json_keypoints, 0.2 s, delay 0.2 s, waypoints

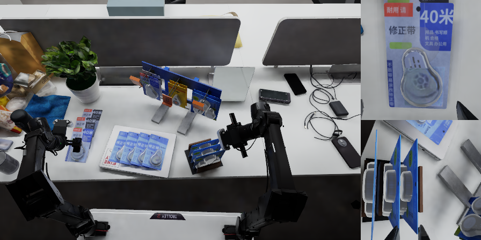R 308 -215 214, 16 60 -78, 87 30 40, 19. L 316 444 103, 39 2 -92, -4 -100 -4, 87. Camera -103 -48 987, 54 0 -84, 3 -100 1
{"right": {"points": [289.0, -287.4, 307.9, 291.1, -220.9, 206.2, 324.6, -209.4, 221.7]}, "left": {"points": [269.2, 442.2, 213.6, 314.1, 390.8, 101.2, 318.4, 497.9, 105.2]}}

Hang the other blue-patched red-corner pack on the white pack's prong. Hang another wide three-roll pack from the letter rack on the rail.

{"right": {"points": [305.4, -278.3, 295.8, 300.0, -216.3, 191.2, 336.2, -204.0, 204.5]}, "left": {"points": [284.8, 437.5, 188.5, 329.7, 387.4, 75.5, 332.6, 494.7, 80.2]}}
